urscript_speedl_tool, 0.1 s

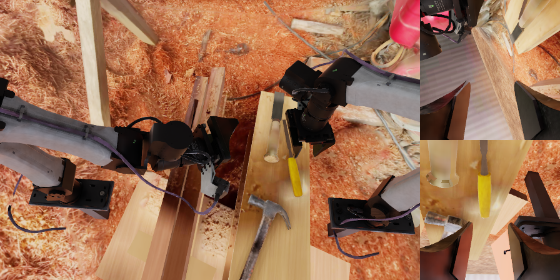R 253 681 307, 2 100 -2, 100 -2 6, 47. L 50 598 321, 88 35 33, -35 94 -6, 55. Camera 781, 1 90 44, 100 -1 0

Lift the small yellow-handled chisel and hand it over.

speedl(in_tool([-0.009, -0.020, 0.120, 0.01, 0.01, 0.04]), a=5) # right
rq_move(139) # right
speedl(in_tool([0.000, 0.000, 0.000, 0.00, 0.00, 0.00]), a=5) # left
rq_move(94) # left
